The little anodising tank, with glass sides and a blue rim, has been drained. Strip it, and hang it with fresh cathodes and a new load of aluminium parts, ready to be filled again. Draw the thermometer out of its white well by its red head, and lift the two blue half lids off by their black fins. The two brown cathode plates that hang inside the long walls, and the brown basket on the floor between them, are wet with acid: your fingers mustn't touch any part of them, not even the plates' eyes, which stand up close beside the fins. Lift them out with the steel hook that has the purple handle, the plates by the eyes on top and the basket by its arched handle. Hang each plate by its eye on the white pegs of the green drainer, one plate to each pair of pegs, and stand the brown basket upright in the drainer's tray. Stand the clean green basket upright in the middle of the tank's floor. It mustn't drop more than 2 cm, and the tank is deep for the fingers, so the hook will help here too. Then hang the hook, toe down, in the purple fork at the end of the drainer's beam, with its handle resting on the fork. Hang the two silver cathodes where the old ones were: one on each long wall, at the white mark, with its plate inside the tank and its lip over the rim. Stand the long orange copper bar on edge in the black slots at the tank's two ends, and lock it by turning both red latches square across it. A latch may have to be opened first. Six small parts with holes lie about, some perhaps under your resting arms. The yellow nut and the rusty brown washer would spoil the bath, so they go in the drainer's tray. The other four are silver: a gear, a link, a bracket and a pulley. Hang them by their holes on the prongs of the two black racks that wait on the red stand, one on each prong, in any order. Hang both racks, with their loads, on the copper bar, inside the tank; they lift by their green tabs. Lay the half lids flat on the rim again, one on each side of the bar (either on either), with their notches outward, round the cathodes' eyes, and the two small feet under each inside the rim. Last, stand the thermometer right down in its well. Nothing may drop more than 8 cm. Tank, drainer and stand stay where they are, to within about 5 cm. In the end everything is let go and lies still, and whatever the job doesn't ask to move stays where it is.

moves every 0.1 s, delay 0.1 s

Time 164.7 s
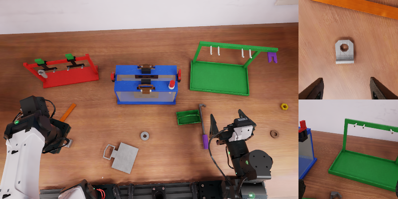C569 R566657304486513598598490516091 L421680281488599502530502595049

L500511496
L499513497
L499511498500499499500
L499507498
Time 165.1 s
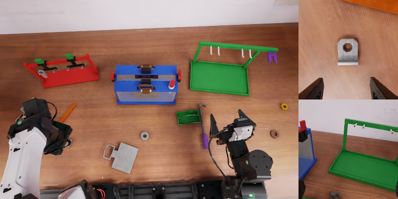C569 R566657304486513598598490516091 L421684281489599501529502596049

L498499501502499500500
L496492504504499502500
L496492504504499502500
L496493504504499502500
L496493504504499502500
L496493503504499502500
L496493503504499502500
L496493503504499502500
L496493503503499501500
L496493503503499501500
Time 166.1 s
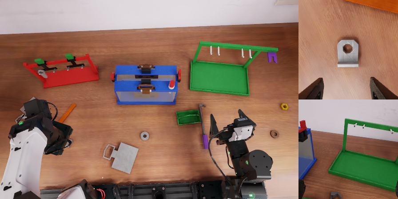C569 R566657304486513598598490516091 L421684281489599501529502596049

L497494503503499501500
L497494504503500501500
L497494503503500501500
L497494503503500501500
L497494503503499501500
L498495503
L498495503
L498495503
L498495503
L498495503
L498495503
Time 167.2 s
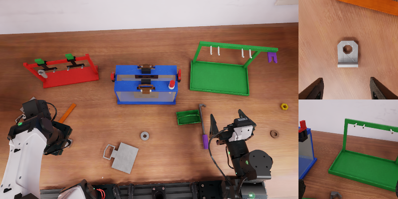C569 R566657304486513598598490516091 L421683281488599502528501596049

L498497503
L498498502
L498498502
L499498502
L499498503
L499498503
L499498503
L499498503
L499498503
L499498502
L499498502
L500511500499501499500
L500524497498501498500
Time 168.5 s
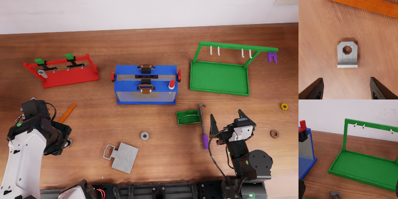C569 R566657304486513598598490516091 L420683282487599505528499596049

L500535493496501497500
L503541486493501496500
L503536487494502496500
L504527488495502497500
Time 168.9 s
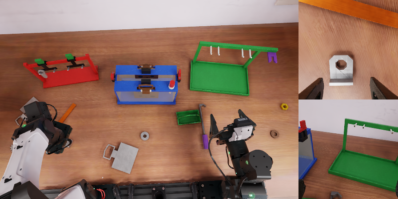C569 R566657304486513598598490516091 L418692283487599506527497596049

L505524488495502497500
L505522488495502497500
L505522487494502497500
L505520487494502497500
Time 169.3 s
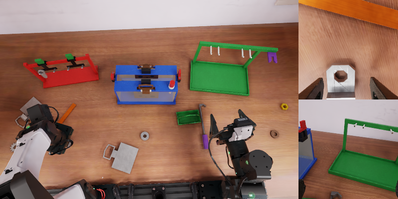C569 R566657304486513598598490516091 L417696283487599506527497596049

L504512491496501498500
L502505494497501500500
L502504494
L502504494
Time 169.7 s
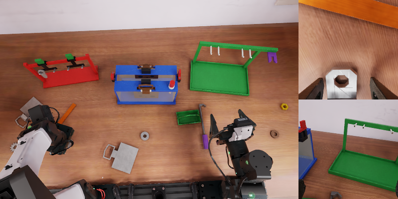C569 R566657304486513598598490516091 L417697283487599506527498596049

L502504494
L502504494
L502504494
L502504494
L502504494
L501504495
L501502497
L501502497
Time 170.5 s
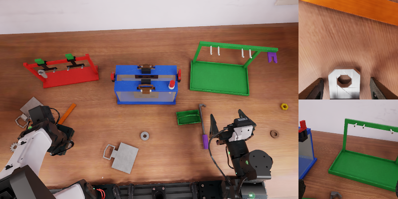C569 R566657304486513598598490516091 L417698282487599505528499596049

L501502498
L501502498
L501502497
L501502497
L501502497
L501502497
L501502498
L501502498
L501502498499500499460
L501502498499500499460
L502502500500500499470
L502502500500500498470
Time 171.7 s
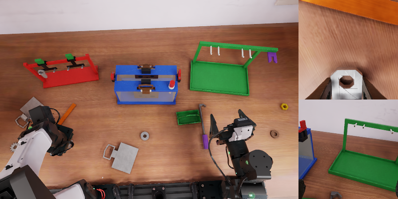C569 R566657304486513598598490516091 L417698282486599504528500596031

L502502500500500498470
L500487506502501500490
L498472512504503502490
L494463524510507507490
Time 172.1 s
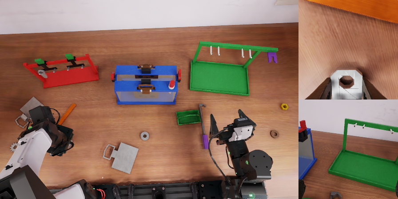C569 R566657304486513598598490516091 L418697279488599500528503596031

L488456539518511512490
L491466538519515513490
L494478532516517512490
L497483530515518511490
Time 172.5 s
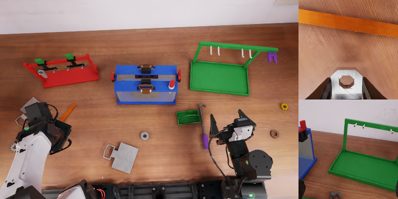C569 R566657304486513598598490516091 L415688290477595520541490591031

L501487526514519510490
L500484529515520511490
L500482530515521512490
L499482530515521512490
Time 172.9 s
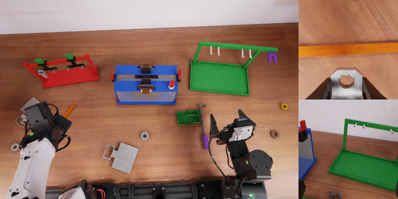C569 R566657304486513598598490516091 L413685298470587539557484580031

L499482529515520511490
L500485529514521511490
L502487529513521510490
L502488528513521510490
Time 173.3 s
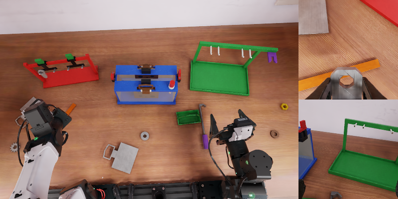C569 R566657304486513598598490516091 L411680308467574559574482565031

L501490527512521510490
L502490527512522510490
L503489528512522511490
L504490524511520509490
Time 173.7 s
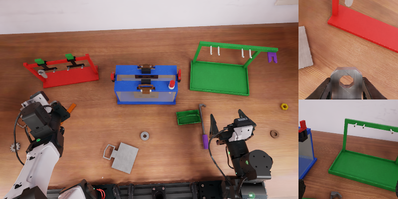C569 R566657304486513598598490516091 L409676318469559575587484548031

L505493519508517507490
L505493517508515506490
L504491517508514505490
L503489518509514505490
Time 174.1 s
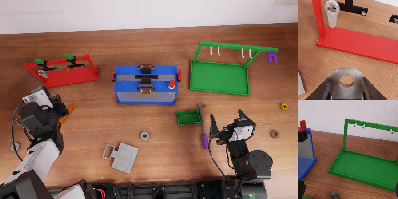C569 R566657304486513598598490516091 L409674323475549583593489535031

L501485520509514506490
L500481522510514507490
L499476525512513508490
L497473532515516510490
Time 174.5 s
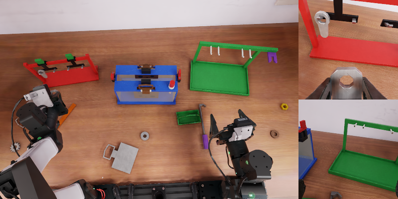C569 R566657304486513598598490516091 L408673327481542589597493524031

L496474537516518511490
L499483537512516508490
L503489533509513506490
L504490529507510504490
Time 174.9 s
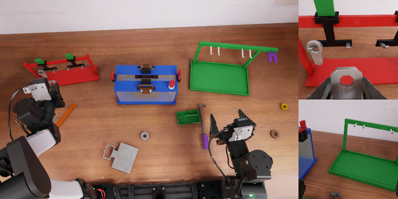C569 R566657304486513598598490516091 L406671337488531594599499513031

L503489526506508503490
L502489524506506502490
L502488522506505501490
L502489520505504500490
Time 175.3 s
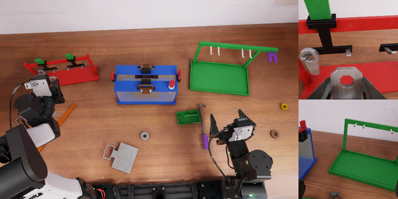C569 R566657304486513598598490516091 L405673341490530595599500510031

L501489519505503500490
L501487516505503500490
L501487511504503500490
L502487506504503501490
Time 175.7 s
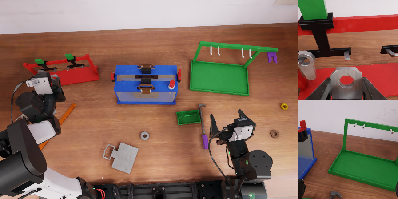C569 R566657304486513598598490516091 L405674343491530595600500509031

L502487506504503501490
L502488506504503501490
L502488506504503500490
L502488506504503500490
L502488506504503500490
L502488506504503500490
L502487506504503500490
L502488506503503501490
L501489505503502501490
L500489505503501501490
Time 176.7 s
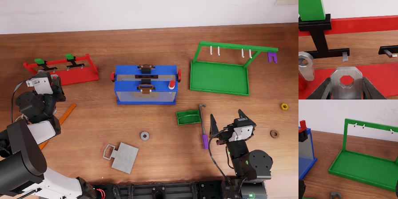C569 R566657304486513598598490516091 L406673343492529595600500508031

L500489505503501501490
L500489505503501501490
L500489505503501501490
L500489505503501501490
L500489505503501501490
L500489505503501501490
L500491504
L501493502
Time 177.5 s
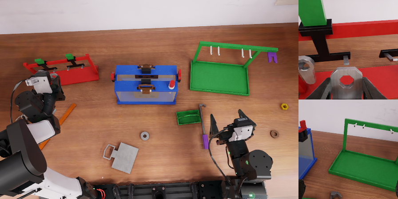C569 R566657304486513598598490516091 L405672344492528596600500508032

L501495501
L501496501
L501496501
L501496501
L501496501
L501496501
L501496501
L501496501
L500497500
L500497500
L500497500
L500497500
L500497500
L500497500
L500497500
L500498500
hold
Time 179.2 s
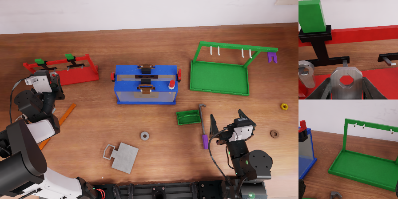C569 R566657304486513598598490516091 L406671344493527596600500508032

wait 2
L501503502501501499490
L502506503502501499490
L502509503
L502517503500501497490
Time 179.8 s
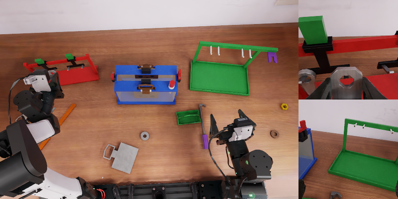C569 R566657304486513598598490516091 L406667345493521597600502507032

L502520504500501497490
L500518502499500498490
L498513499498499499490
L498511499
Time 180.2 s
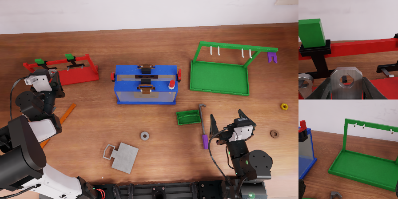C569 R566657304486513598598490516091 L406668346493518598600502506032

L498512498497499499490
L498513498497499499490
L498513498497499499490
L498513498497499499490
L498513498497499499490
L498513498497499499490
L498513498497499499490
L498511498497499499490
